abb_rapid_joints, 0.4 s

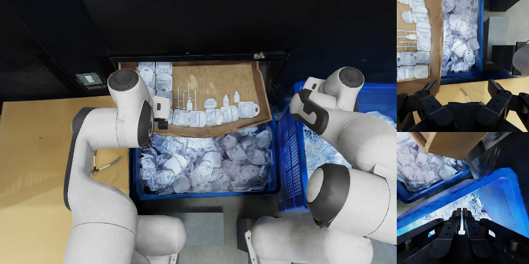R joints 9 -4 -30 -144 -4 150 -124, 468 -391 625, 16 -6 -99, 87 -46 16, 4. L joints 1 -41 0 -153 -1 111 45, 327 220 756, -1 -1 -100, -100 -1 1, 85. Camera 3 51 1622, 35 1 -94, 0 -100 -1
T_ROB_R: MoveAbsJ [9.2,-4.2,-29.9,-144.4,-4.5,150.2,-124.1], vmax, fine, tool0;
T_ROB_R: g_MoveTo 4.3;
T_ROB_L: MoveAbsJ [0.6,-41.3,-0.4,-153.1,-0.8,111.5,45.3], vmax, fine, tool0;
T_ROB_L: g_MoveTo 84.9;

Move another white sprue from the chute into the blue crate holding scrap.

T_ROB_R: MoveAbsJ [4.0,6.1,-32.8,-135.6,6.6,148.5,-132.6], vmax, fine, tool0;
T_ROB_R: g_MoveTo 0.2;
